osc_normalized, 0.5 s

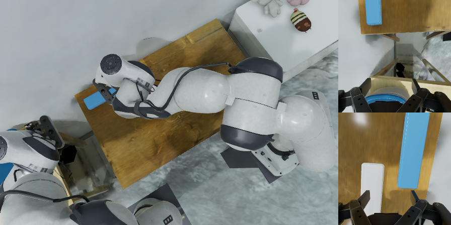R 522 128 69, 12 -1 -99, 99 12 12, 87. L 465 486 155, 20 -1 -98, -98 1 -20, 88. Camera 125 140 1103, 20 -12 -97, -51 -86 0

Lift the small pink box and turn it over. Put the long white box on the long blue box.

[-0.174, -0.306, -0.003, -0.021, 0.067, 0.114, -1.00, 0.001, -0.350, -0.072, 0.000, 0.000, 0.000, -0.99]
